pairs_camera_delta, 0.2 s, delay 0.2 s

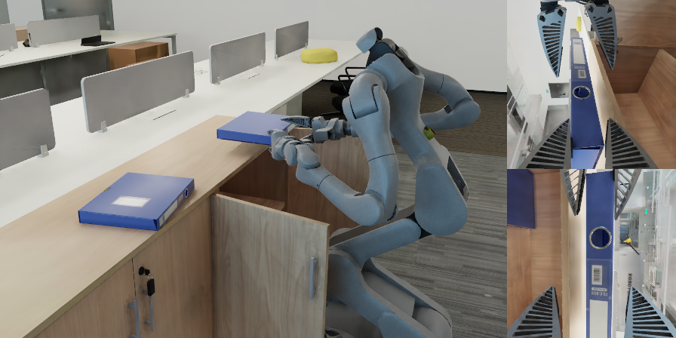R 131 -145 2090, -91 4 41, -16 -95 -28, 102. L 66 -109 1986, -26 -19 95, 4 98 20, 49. Camera 1056, 0 -94 -34

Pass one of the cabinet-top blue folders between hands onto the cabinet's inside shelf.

R: position x=-28 y=-6 z=+9 rotation rx=+0.3 ry=-0.3 rz=+0.8 grip=-52 | L: position x=+0 y=+1 z=+0 grip=-41
